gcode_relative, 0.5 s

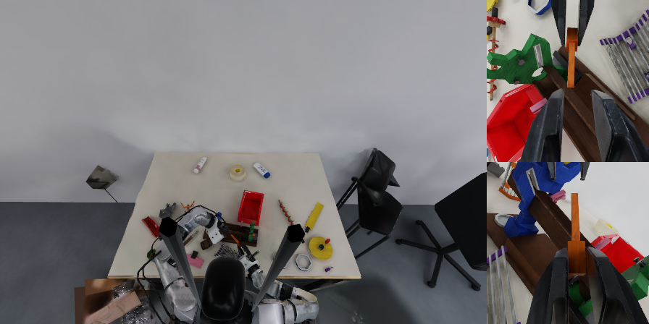R 258 -23 115, 84 55 -1, 47 -71 52, 12. L 290 39 160, -10 -64 -76, -50 70 -52, 22. Camera -49 -47 1061, 65 3 -76, 6 -100 1

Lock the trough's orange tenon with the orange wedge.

T1 G91 G1 X0.0 Y0.0 Z0.0 A0.0 B0.0 C0.0 S0.0
T2 G91 G1 X0.1 Y0.4 Z0.3 A0.0 B0.2 C0.1 S21.9
